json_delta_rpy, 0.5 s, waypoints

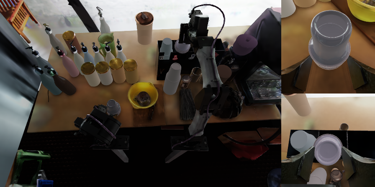R 522 -198 335, 88 7 -47, 7 -100 -3, 61. L 182 248 42, 85 -45 -27, -46 -89 1, 80. Camera -194 37 986, 48 2 -88, 2 -100 -2

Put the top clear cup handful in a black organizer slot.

{"right": {"position": {"x": 9.0, "y": -7.8, "z": 12.8}, "rotation": {"roll": -0.9, "pitch": -3.3, "yaw": -0.8}, "grip": 0.62}, "left": {"position": {"x": -0.2, "y": 0.2, "z": -0.3}, "rotation": {"roll": 0.0, "pitch": 0.1, "yaw": 0.1}, "grip": 0.85}}
